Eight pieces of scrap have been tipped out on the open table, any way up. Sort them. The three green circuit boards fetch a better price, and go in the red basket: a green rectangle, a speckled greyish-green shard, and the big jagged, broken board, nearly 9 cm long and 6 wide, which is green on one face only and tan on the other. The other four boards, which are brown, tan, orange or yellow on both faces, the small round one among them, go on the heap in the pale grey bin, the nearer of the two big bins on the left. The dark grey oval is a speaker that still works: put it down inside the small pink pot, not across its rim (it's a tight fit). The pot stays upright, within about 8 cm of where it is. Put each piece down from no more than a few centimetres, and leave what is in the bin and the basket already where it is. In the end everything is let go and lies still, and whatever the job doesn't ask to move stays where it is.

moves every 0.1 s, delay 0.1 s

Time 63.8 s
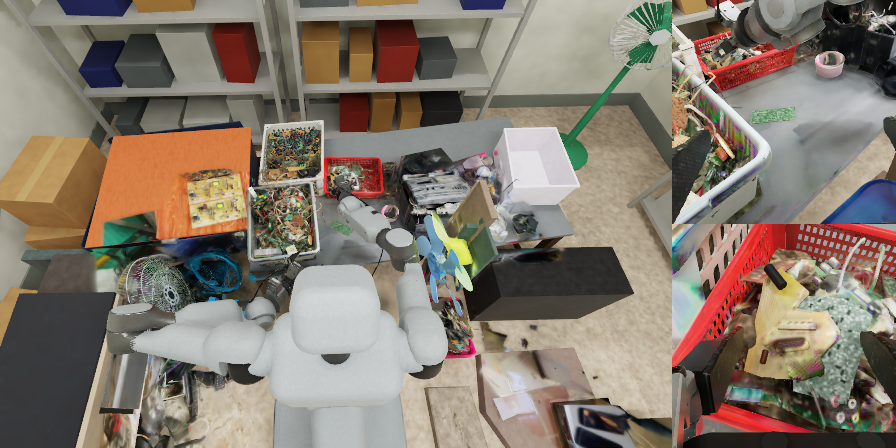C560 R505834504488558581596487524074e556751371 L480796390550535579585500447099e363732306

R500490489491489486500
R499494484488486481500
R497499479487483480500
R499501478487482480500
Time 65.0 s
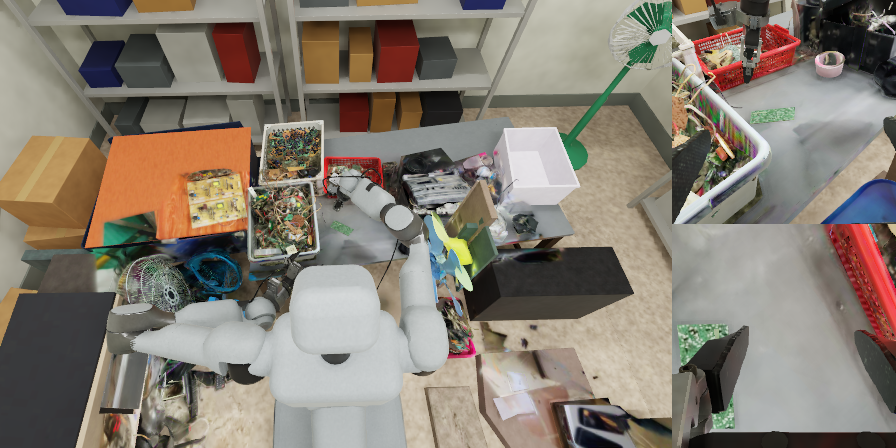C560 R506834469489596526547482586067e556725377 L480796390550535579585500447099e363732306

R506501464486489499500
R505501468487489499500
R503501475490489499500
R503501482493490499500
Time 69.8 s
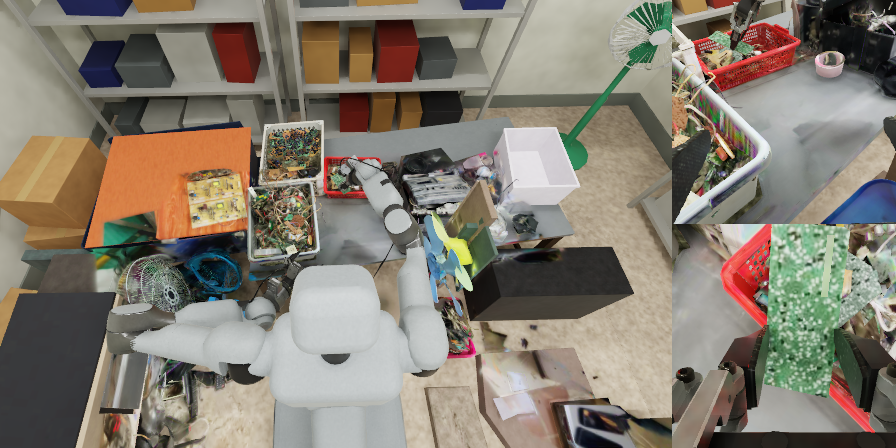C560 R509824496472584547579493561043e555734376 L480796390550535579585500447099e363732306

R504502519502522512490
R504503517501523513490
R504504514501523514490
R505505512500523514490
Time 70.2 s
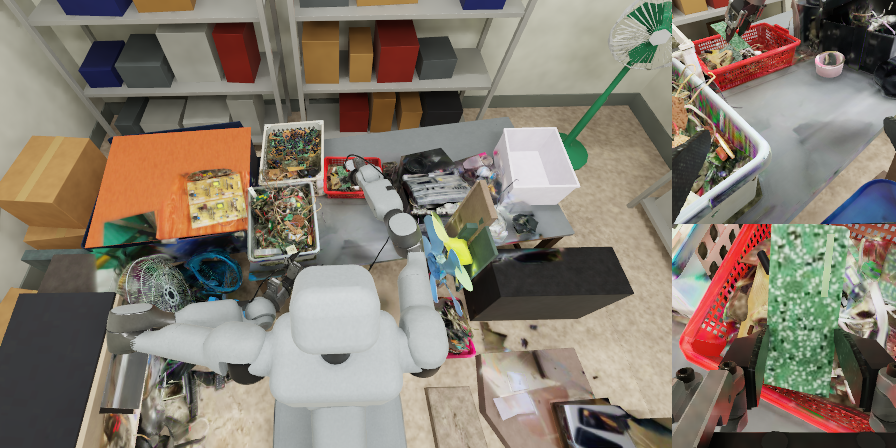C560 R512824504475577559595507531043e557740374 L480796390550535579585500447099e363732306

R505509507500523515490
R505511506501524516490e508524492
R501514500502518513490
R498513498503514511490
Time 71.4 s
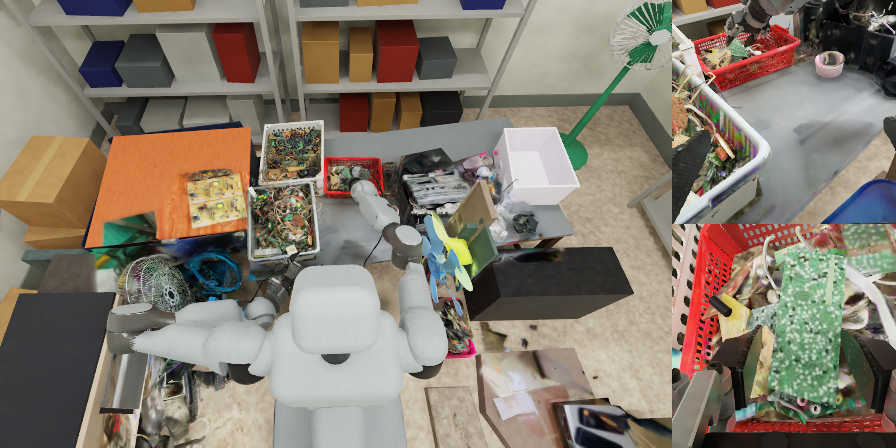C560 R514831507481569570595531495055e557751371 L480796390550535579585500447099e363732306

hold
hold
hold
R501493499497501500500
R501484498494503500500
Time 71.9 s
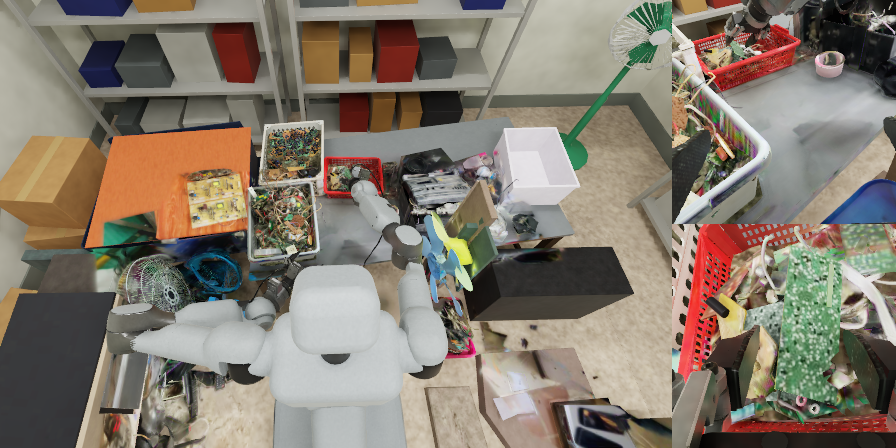C560 R514832506482571568595530494055e557749371 L480796390550535579585500447099e363732306

R500466499490506501500
R498457497486508501500
R497460495492501493500
R500470492498494486500
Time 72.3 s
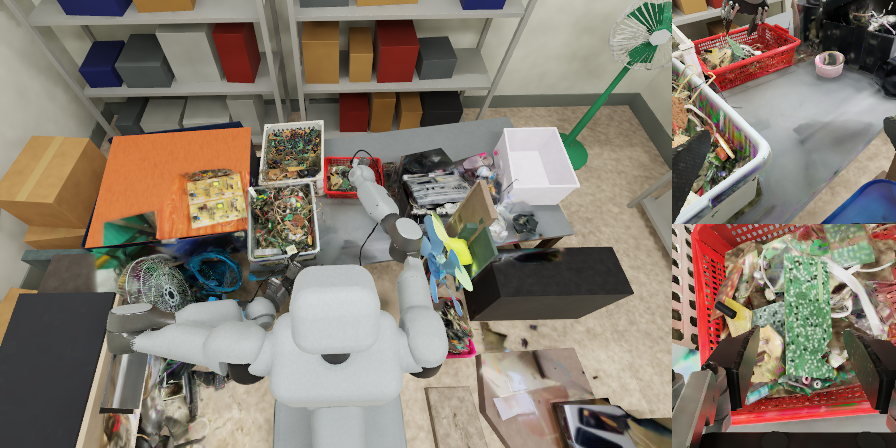C560 R514818504489581558595525483055e556743374 L480796390550535579585500447099e363732306

R502488492499495490500
R499494499500499497500
hold
hold
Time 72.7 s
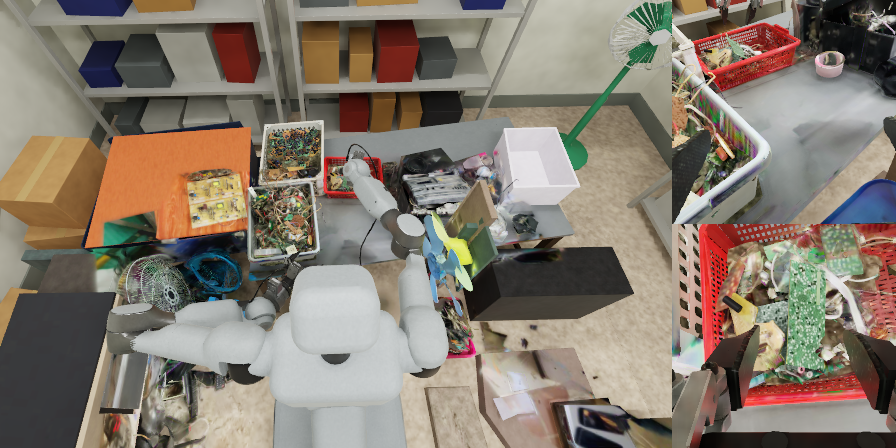C560 R515816502494582557598516487055e556739375 L480796390550535579585500447099e363732306

hold
hold
hold
hold
hold
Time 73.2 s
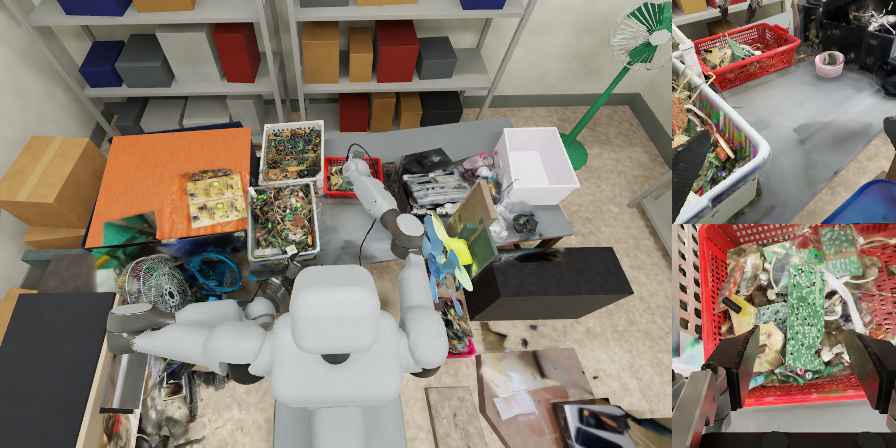C560 R515815502494582557598516487055e556739375 L480796390550535579585500447099e363732306

hold
hold
hold
hold
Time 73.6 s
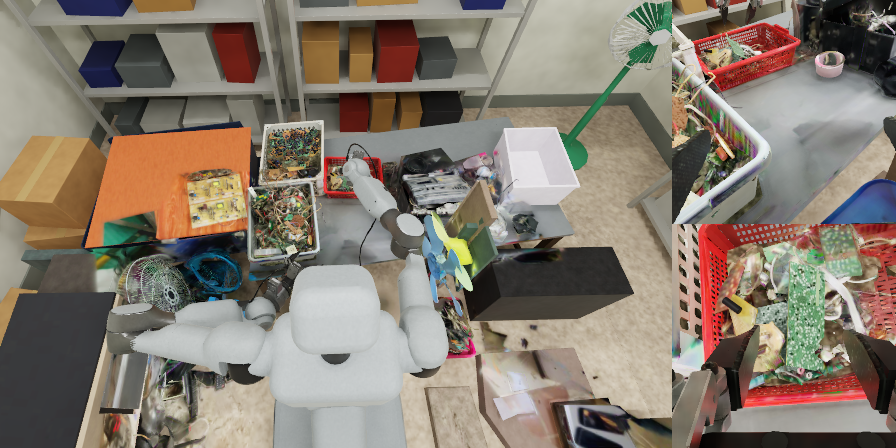C560 R515815502494582557598516487055e556739375 L480796390550535579585500447099e363732306

hold
hold
hold
hold
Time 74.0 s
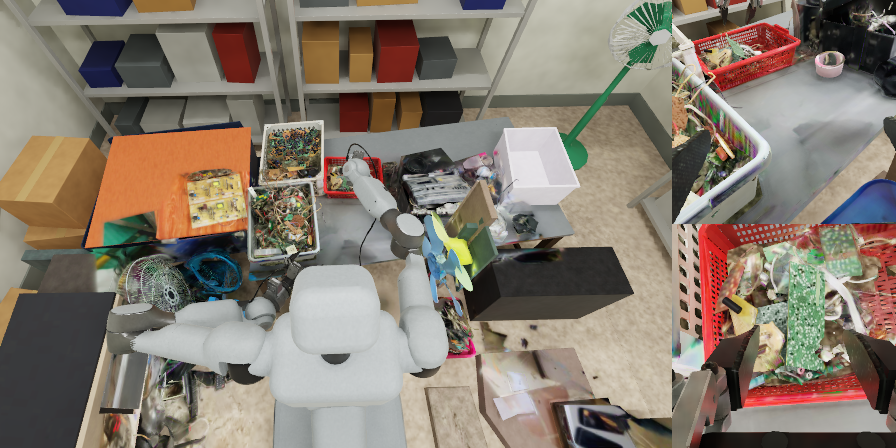C560 R515815502494582557598516487055e556739375 L480796390550535579585500447099e363732306

hold
hold
hold
hold
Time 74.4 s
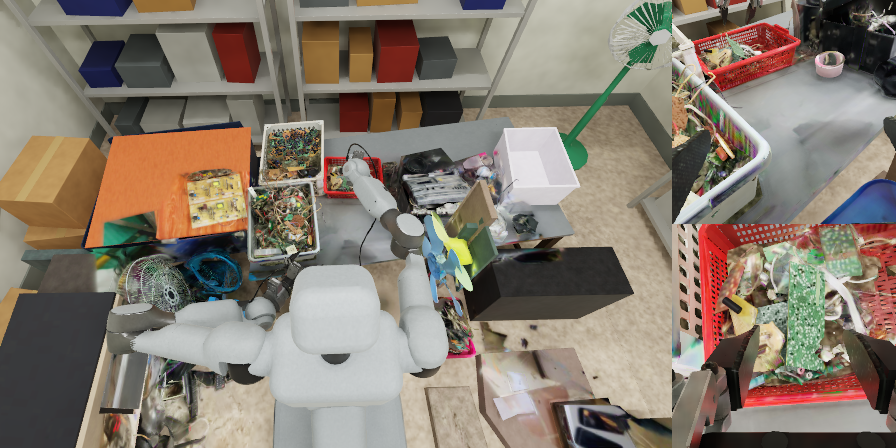C560 R515815502494582557598516487055e556739375 L480796390550535579585500447099e363732306

done
